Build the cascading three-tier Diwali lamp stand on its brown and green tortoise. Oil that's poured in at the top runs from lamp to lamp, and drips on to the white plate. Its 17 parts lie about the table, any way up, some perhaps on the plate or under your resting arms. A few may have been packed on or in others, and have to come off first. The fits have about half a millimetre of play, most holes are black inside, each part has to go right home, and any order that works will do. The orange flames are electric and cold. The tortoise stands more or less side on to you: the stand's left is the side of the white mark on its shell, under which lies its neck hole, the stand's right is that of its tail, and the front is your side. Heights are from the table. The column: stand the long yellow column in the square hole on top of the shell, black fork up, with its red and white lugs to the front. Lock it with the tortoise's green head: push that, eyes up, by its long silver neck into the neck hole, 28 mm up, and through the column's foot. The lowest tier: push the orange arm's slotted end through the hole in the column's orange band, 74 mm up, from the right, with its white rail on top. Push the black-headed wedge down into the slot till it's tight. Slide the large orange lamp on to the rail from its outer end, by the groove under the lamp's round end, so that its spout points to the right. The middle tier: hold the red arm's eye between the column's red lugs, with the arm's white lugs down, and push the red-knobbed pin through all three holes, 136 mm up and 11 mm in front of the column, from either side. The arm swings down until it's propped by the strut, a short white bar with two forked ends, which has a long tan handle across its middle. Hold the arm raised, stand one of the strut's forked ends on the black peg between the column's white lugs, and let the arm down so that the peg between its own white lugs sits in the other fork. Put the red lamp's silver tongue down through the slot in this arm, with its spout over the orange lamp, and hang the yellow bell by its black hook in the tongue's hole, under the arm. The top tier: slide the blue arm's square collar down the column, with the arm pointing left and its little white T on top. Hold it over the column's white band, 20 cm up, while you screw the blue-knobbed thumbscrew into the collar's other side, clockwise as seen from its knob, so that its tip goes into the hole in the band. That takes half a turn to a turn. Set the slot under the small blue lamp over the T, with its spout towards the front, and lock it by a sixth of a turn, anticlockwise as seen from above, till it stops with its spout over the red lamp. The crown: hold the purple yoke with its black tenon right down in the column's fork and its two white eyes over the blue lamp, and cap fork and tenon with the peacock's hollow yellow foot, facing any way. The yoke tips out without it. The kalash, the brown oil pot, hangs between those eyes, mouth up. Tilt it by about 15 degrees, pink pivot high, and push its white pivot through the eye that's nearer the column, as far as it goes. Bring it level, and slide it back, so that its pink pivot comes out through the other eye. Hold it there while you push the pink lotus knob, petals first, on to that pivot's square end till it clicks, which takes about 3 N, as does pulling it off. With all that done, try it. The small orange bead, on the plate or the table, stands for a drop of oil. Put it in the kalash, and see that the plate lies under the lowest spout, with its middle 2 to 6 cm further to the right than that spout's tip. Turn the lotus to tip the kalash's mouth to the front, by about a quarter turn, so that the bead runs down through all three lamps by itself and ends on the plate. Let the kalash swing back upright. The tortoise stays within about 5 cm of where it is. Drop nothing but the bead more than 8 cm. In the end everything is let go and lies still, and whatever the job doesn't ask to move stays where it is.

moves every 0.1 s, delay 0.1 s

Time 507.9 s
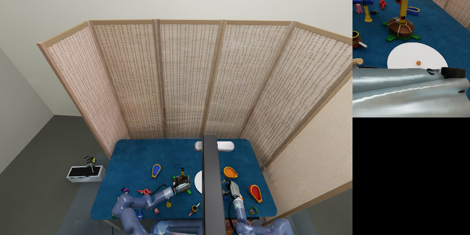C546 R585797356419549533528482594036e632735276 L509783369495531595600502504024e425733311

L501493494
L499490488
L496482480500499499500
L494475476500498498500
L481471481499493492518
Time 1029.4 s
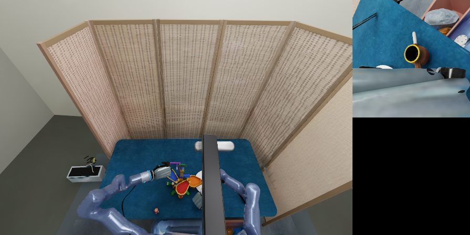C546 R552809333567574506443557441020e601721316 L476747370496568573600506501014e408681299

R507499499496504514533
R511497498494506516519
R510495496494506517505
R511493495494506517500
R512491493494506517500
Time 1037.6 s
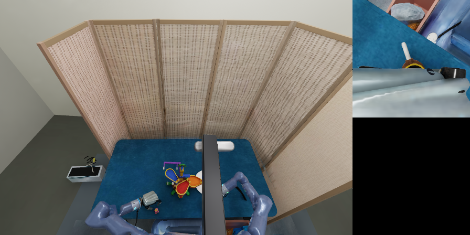C546 R563810329531595489419520444034e613733305 L458812326526588460584500554039e404717296

L500503497
hold
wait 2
L502507496499500500505
L504513494499500500505
L505516492
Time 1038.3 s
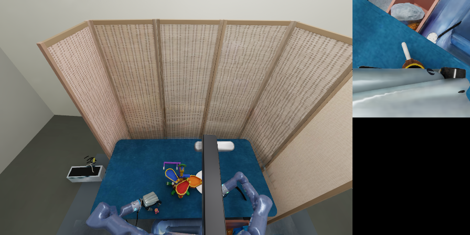C546 R563810329531595489419520444034e613733305 L458815324527587459584500555040e405719296

L504515493
L504512494
L503509495
L503507497500500500485
L502506500500500500485
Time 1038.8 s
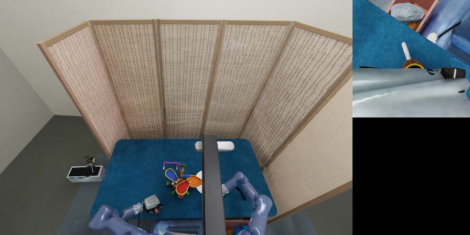C546 R563810329531595489419520444034e613733305 L460820321527587459584500555039e406725295

L502504501500500500485
L502503501500500500493
L502501501
hold
L500500501500500500479
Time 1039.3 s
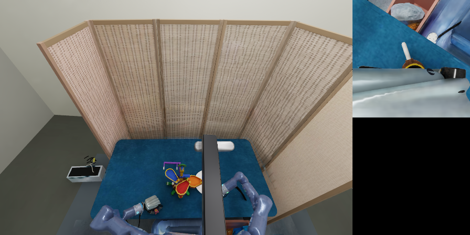C546 R563810329531595489419520444034e613733305 L461822321526587459584500554023e407727294

L501500501500500500479
L501500501500500500483
L501500501500500500483
L501500501500500500483
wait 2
L500495500
L500490500
L498482501
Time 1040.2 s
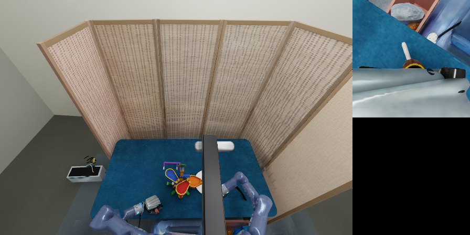C546 R563810329531595489419520444034e613733305 L461821321527587458584500554021e406726295

L498477501
L498485502
L497496502
hold
hold
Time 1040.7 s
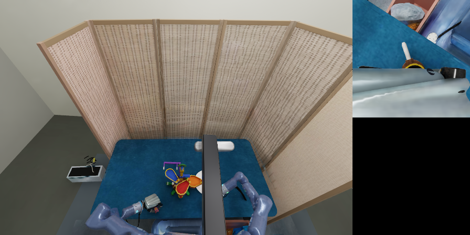C546 R563810329531595489419520444034e613733305 L461814322527587459584500554021e404719295

hold
R486483497503499500490
R473465494506498500490
R466458495509497501490
R468460496509497500490
R467460497509496500490
R465459499510496500490
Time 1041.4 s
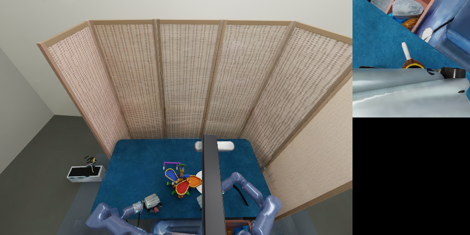C546 R549792325531595500422525443034e619723303 L461815322526587459584500554021e404719295

R464459501511496501490
R463460503512495501490
R462461505512495500490
R461461507513495500490
R460462510514494500490
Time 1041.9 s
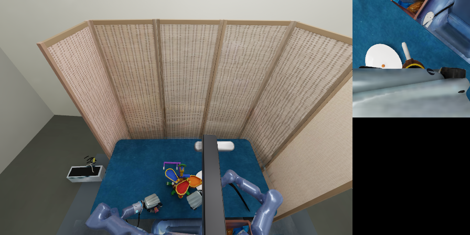C546 R531772325530593519426536443034e615710309 L461815322526587459584500554021e404719295

R460463512514494500490
R459464514515493500490
R459465517515493500490
R459468520516493500490
R459470522516493500490
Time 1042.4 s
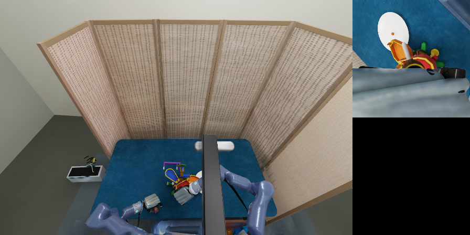C546 R511754332527585544432550445034e600697316 L461815322526587459584500554021e404719295

R464477522515494500490
R471484521513494500490
R475487520512494500490
R477491524511495500490
R477495527512495499490
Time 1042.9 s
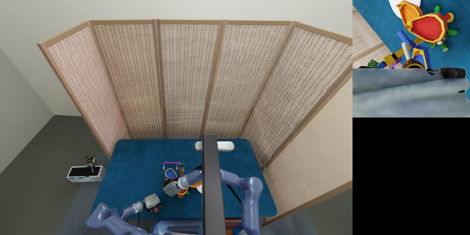C546 R496744342521574564437560452034e586690319 L461815322526587459584500554021e404719295

R480497526511496499490
R483502526510495499490
R487506528510496499490
R491509526508497499490
R492505519506497500490
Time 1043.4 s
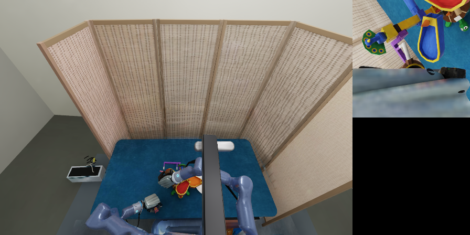C546 R486744357515558580441570460034e576693320 L461815322526587459584500554021e404719295

R495506516505498500490
R497506513504498500490
R498506512503499500490
R499505510502500500490
R499504508502500500490
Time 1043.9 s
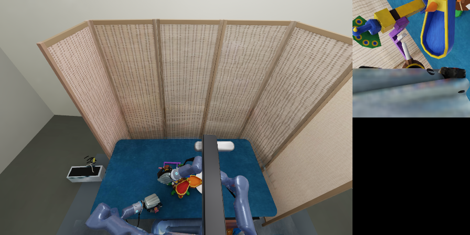C546 R484747364512552584443573463034e573696321 L461815322526587459584500554021e404719295

R499503508502499500490
R499503508502499500490
R500504507502500500490
R500504506
R500502504
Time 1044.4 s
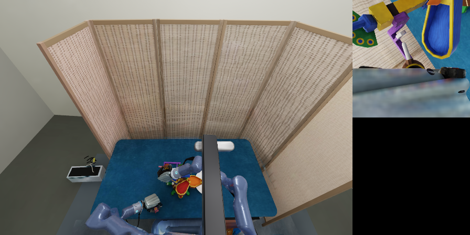C546 R484748368511550586443574465034e572698322 L461815322526587459584500554021e404719295

R500501502
hold
hold
R501501502
R501503502500500499490
R502504502500500498490
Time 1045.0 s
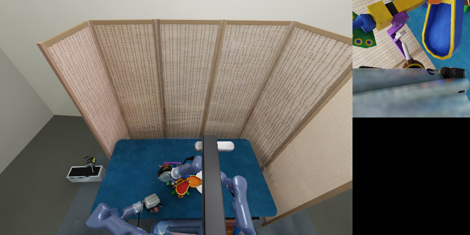C546 R484749368511549586443574465034e572698322 L461815322526587459584500554021e404719295

R502504501500500497490
R503503500
R505503499
R505502499
R505501501
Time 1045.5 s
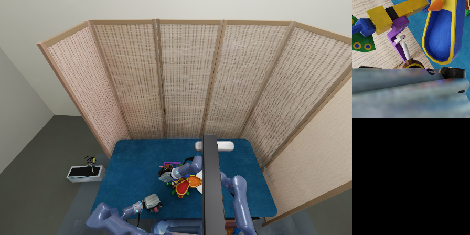C546 R485750369513549586445576465034e572698322 L461815322526587459584500554021e404719295

R504500501
R504501501
R504501501
R504501501
R506501501
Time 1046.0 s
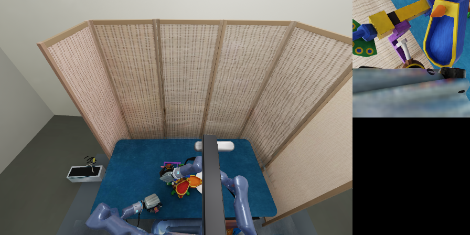C546 R487751369513549586445576465034e574698322 L461815322526587459584500554021e404719295

R508502500
R500500500
R500500500
hold
hold
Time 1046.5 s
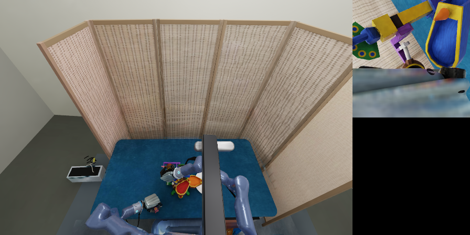C546 R488751369513549586445576465034e575698322 L461815322526587459584500554021e404719295

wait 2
R503501500500499501490
R505503501
R504503501
R504502500
R507503499
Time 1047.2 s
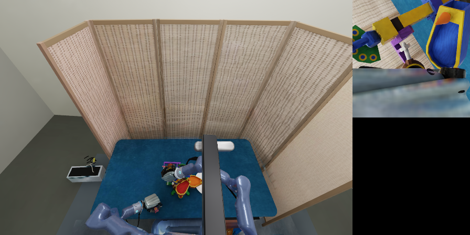C546 R489751369512549586444575465034e577699322 L461815322526587459584500554021e404719295

R508503500
R506503500
R505502500
R505502500
R504502500
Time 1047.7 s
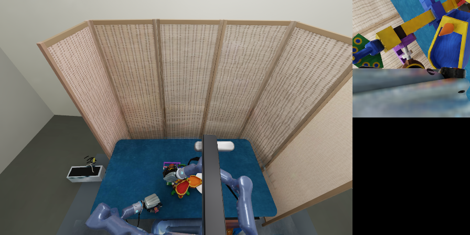C546 R492752369512549586445575465034e580700322 L461815322526587459584500554021e404719295

R502501500
hold
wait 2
R500501500500500498490
R500501500500500496490
R500502499499500495490
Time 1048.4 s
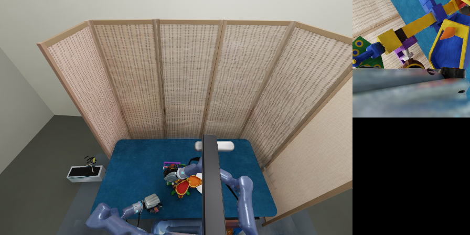C546 R493752369513549586446576465034e580699322 L461815322526587459584500554021e404719295

R500502499499500495490
R500502499499500495490
R500502499499500495490
R500502499499500495490
R500502499499499495490
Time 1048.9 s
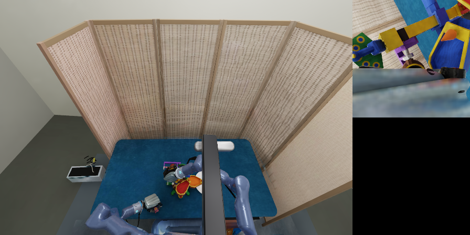C546 R493753369517549586452580464034e574697321 L461815322526587459584500554021e404719295

R499502499499499495490
R499502499499500495490
R499502498499500494490
R499502498499500494490
R499502498499499495490
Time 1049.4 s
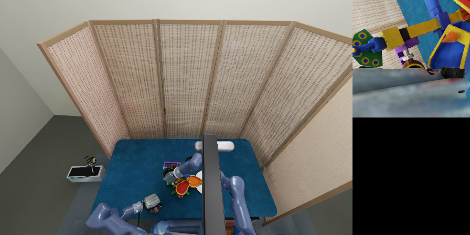C546 R493753369521548585458583463034e568695320 L461815322526587459584500554021e404719295

R499502499499499495490
R499502499499500495490
R499502498499500495490
R499501498500500497490
hold
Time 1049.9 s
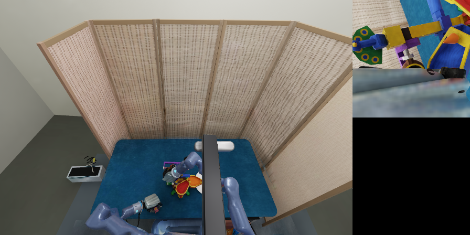C546 R493754369525548584465586462034e561694319 L461815322526587459584500554021e404719295

hold
hold
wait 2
R500500499499500499490
hold
hold
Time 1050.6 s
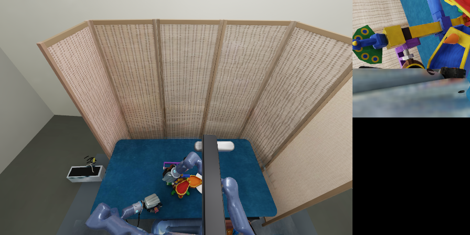C546 R493754369525547584466586462034e560694319 L461815322526587459584500554021e404719295

hold
hold
R498500500
R496501500
R495500500
R495500499
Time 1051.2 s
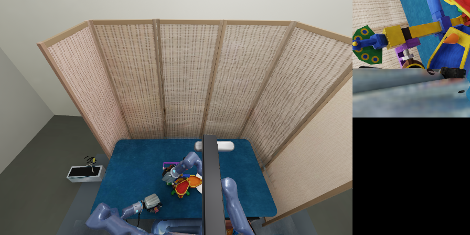C546 R492754369525548584466586462034e558694318 L461815322526587459584500554021e404719295

R495500499
R495500500
R494500500
R494500500
R494499499
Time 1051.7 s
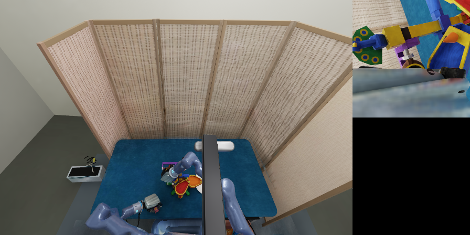C546 R490754369526548584466586462034e556694318 L461815322526587459584500554021e404719295

R500500500
hold
hold
hold
hold
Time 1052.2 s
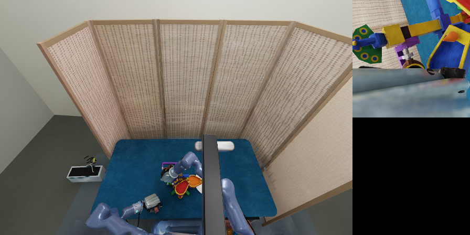C546 R490754369525547584467586462034e555694317 L461815322526587459584500554021e404719295

R500500500499501499490
R500499500499501497490
R500499499499500496490
R501499499499501497490
hold
hold
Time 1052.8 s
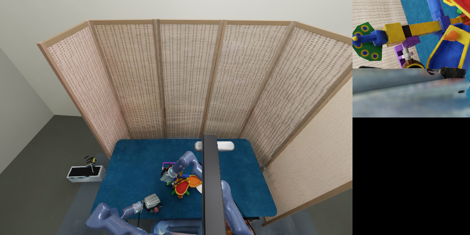C546 R490754369528548583469586461034e550694315 L461815322526587459584500554021e404719295

hold
hold
R500499500501499500490
R500500500
R500500501502500501490
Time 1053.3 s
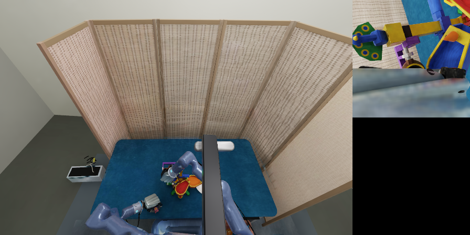C546 R490754369528547584470587461034e551694316 L461815322526587459584500554021e404719295

R500501501503499501490
R501501501503498501490
R501501502503499501490
R501501502
R501501502502499501490
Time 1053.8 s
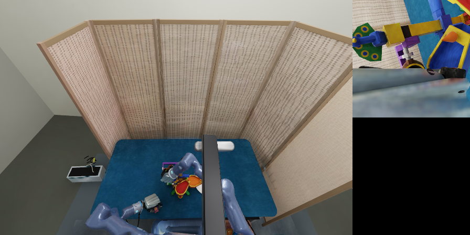C546 R490754369526545586469588464034e555693317 L461815322526587459584500554021e404719295

hold
hold
hold
hold
hold
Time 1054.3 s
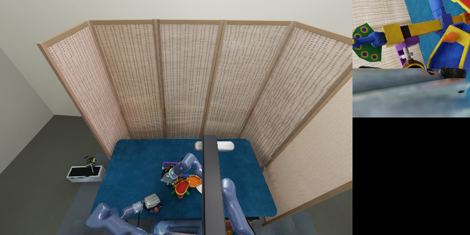C546 R490754369525544586469588464034e556693318 L461815322526587459584500554021e404719295

hold
hold
hold
R500500500500501500490
R499500500500502499490
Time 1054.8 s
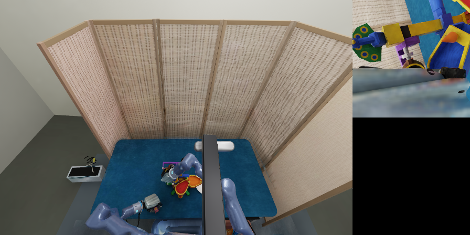C546 R490754369525544586468588465034e557693318 L461815322526587459584500554021e404719295

R498500500
R496500499
R496500499
R495500499
R494499500
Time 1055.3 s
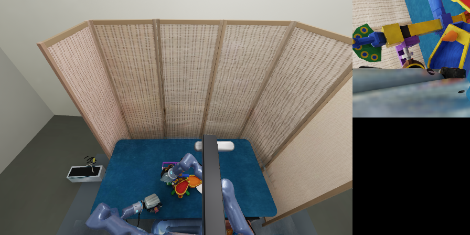C546 R489754370527543586469588465034e554694317 L461815322526587459584500554021e404719295

R493499499
R493499499
R493499499
R493500499
R493499499
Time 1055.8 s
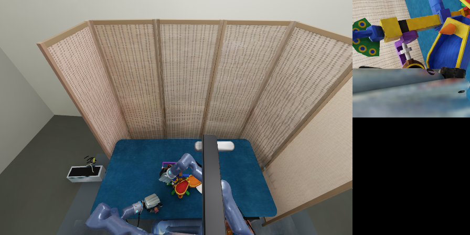C546 R487755370527543586469588465034e551694316 L461815322526587459584500554021e404719295

R495499499
R496499499
R497499499
R498499499
R498499499
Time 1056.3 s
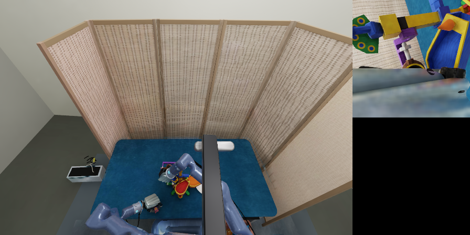C546 R486755370527543586469589465034e549694315 L461815322526587459584500554021e404719295

R498499499
hold
hold
hold
hold
hold
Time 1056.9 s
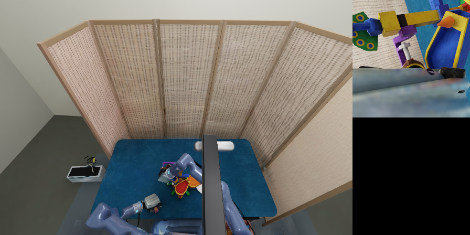C546 R486754370527543586469588465034e549694315 L461815322526587459584500554021e404719295

hold
L500490505495495497490
L500480511489489494490
L499476516488487493490
L499477517488488494490
L499478516488488494490
L499478516488488494490
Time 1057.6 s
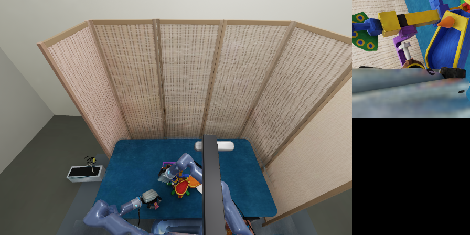C546 R486754370527543586469588465034e549694315 L461805327544574450572504569021e404712297

L499480515488488494490
L499480516488488494490
L499481515488488493490
L498481515488488493490
L499482514488488494490
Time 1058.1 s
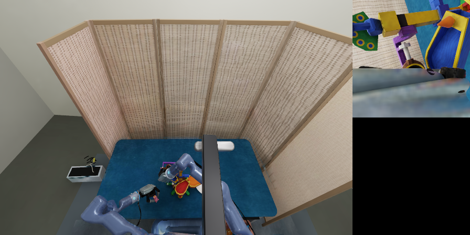C546 R486754370527543586469588465034e549694315 L461795334563557447558511581021e404704299

L499482515488488494490
L499483515488488494490
L499484514488488494490
L499483514487488494490
L499484514487488494490
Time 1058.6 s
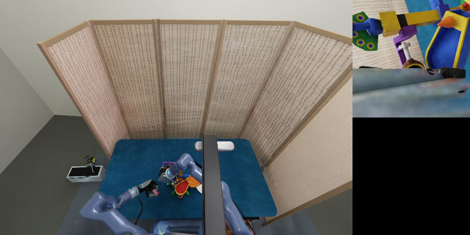C546 R486754370527543586469588465034e549694315 L460785342582533454539526588021e406695301

L499484515488488494490
L500484514488488494490
L499484514488488494490
L499485514488488494490
L499486514488489494490
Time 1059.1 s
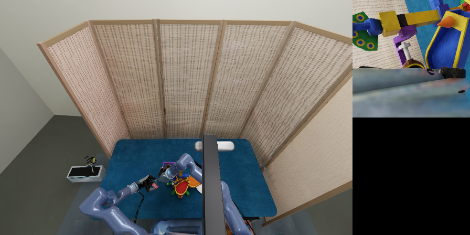C546 R486754370527543586469588465034e549694315 L460777349593514467525541588021e409687303

L500486514488489494490
L500486513488489494490
L500486513487488494490
L500487513488489494490
L500487513488489495490
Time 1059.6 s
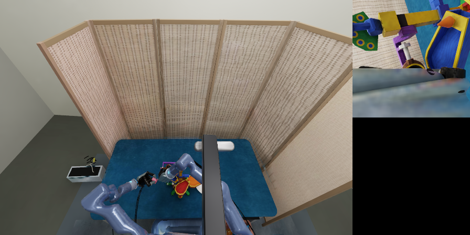C546 R486754370527543586469588465034e549694315 L460769357599494490511560579021e414679305

L500488513488489495490
L500487514488489494490
L500489513488489494490
L500489513489490495490
L500490513488490495490
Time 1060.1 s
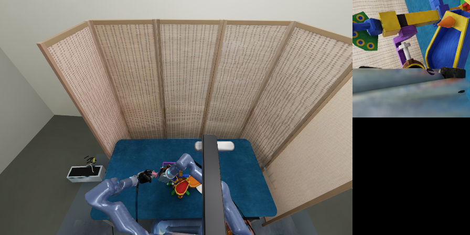C546 R486754370527543586469588465034e549694315 L459763364597482516504576565021e421672307

L500490514488490494490
L501490513489490494490
L502492512488490494490
L504495508492494497490
L507498503497499500490
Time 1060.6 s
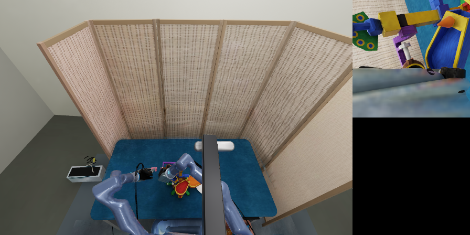C546 R486754370527543586469588465034e549694315 L459758372589477540502588548021e429668310

L507499501498499499490
L507500501498498499490
L507500501
L504500500
hold
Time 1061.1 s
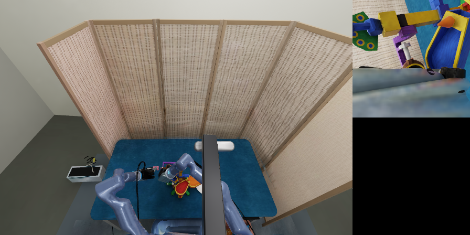C546 R486754370527543586469588465034e549694315 L462757372588477542502589545021e432667311

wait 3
L501499500
L501499500499500501490
L502499500499500502490
L501500499500500503490
L501500499
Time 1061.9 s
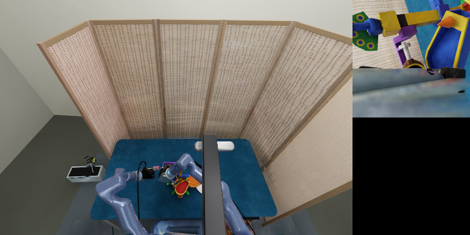C546 R486754370527543586469588465034e549694315 L463757372588479543500590544021e433666310

L501499500500499502490
L501499500
L501499500500500502490
L501500499500500503490
hold
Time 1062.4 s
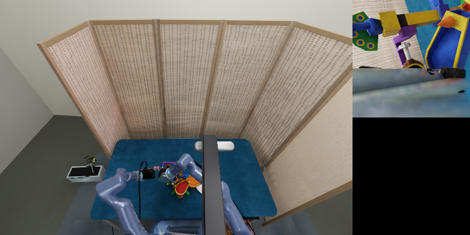C546 R486754370527543586469588465034e549694315 L463757372588482543497589545021e434664310

L502499499499499502490
L502499500499499502490
L504499500
L503500500
L504500500
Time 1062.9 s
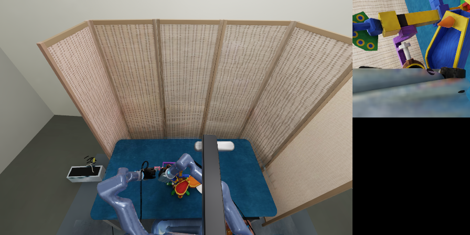C546 R486754370527543586469588465034e549694315 L464757372589484544495590544021e436662309

L504500500
L505500500
L504500500
L506500499
L508499499
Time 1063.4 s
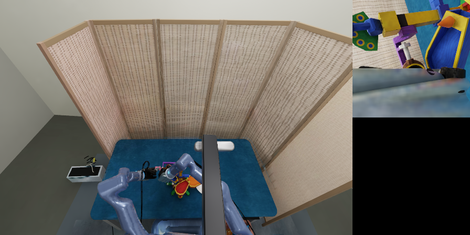C546 R486754370527543586469588465034e549694315 L466757372588484544494590544021e436662309

L508499499
L507499499
L508499498
L508499498
L508499499
